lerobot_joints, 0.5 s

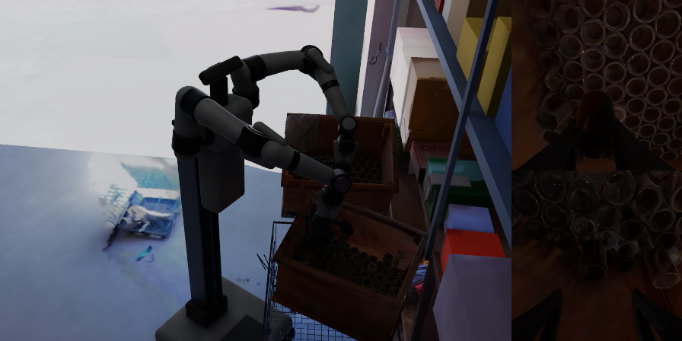R joints -85 0 -97 -50 87 78 -28, 447 -53 984, -32 -5 -94, 62 -76 -18, 58. L joints -88 60 -103 -98 -19 -26 -73, 347 302 984, -23 32 -92, -47 79 39, 27. Torso joints 706. Base. Camera 1075 -1150 2114, -51 65 -56, 79 61 0
{"right_j1.pos": -84.7, "right_j2.pos": -0.4, "right_j3.pos": -96.8, "right_j4.pos": -49.8, "right_j5.pos": 87.3, "right_j6.pos": 77.9, "right_j7.pos": -27.9, "right_grip.pos": 64, "left_j1.pos": -87.8, "left_j2.pos": 60.3, "left_j3.pos": -102.9, "left_j4.pos": -98.1, "left_j5.pos": -18.6, "left_j6.pos": -26.0, "left_j7.pos": -72.5, "left_grip.pos": 30, "t1.pos": 705.8, "forward.pos": 0.0, "left.pos": 0.0, "turn_left.pos": 0.0}

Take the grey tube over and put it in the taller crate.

{"right_j1.pos": -85.0, "right_j2.pos": -4.3, "right_j3.pos": -102.7, "right_j4.pos": -46.1, "right_j5.pos": 89.9, "right_j6.pos": 77.7, "right_j7.pos": -29.6, "right_grip.pos": 64, "left_j1.pos": -86.7, "left_j2.pos": 59.1, "left_j3.pos": -103.9, "left_j4.pos": -98.2, "left_j5.pos": -20.1, "left_j6.pos": -23.7, "left_j7.pos": -72.9, "left_grip.pos": 18, "t1.pos": 705.8, "forward.pos": 0.0, "left.pos": 0.0, "turn_left.pos": 0.0}
